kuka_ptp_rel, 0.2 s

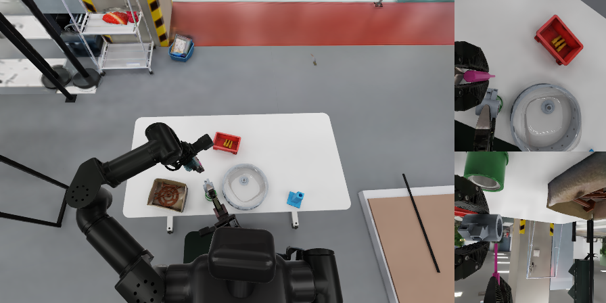R joints -6 -17 76 -101 84 51 1, 375 107 113, 90 42 -12, 9 10 99, 42. L joints -102 48 -93 -108 93 74 -2, 442 140 217, 14 -25 -96, -87 -49 0, 14. Camera 69 41 1227, 41 -2 -91, -2 -100 2

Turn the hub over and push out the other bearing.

R: PTP_REL {A1 4.09, A2 0.40, A3 -5.93, A4 -4.14, A5 -16.09, A6 -6.15, A7 -10.54}
R: GRIP(0.0)
L: GRIP(0.0)
